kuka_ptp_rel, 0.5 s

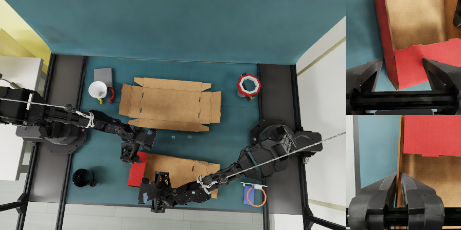R joints 29 34 -5 -31 34 54, -231 65 43, 2 57 -82, 100 -5 -1, 2. L joints -1 2 41 -46 33 44, -89 109 62, -40 -35 -84, -91 23 34, 60. Camera -151 -23 1026, 24 1 -97, 5 -100 0

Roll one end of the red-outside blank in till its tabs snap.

R: PTP_REL {A1 0.47, A2 0.50, A3 -2.01, A4 1.17, A5 2.10, A6 -0.89}
R: GRIP(13.0)
L: PTP_REL {A1 -6.79, A2 -3.74, A3 3.98, A4 18.35, A5 -10.04, A6 -38.95}
L: GRIP(60.0)
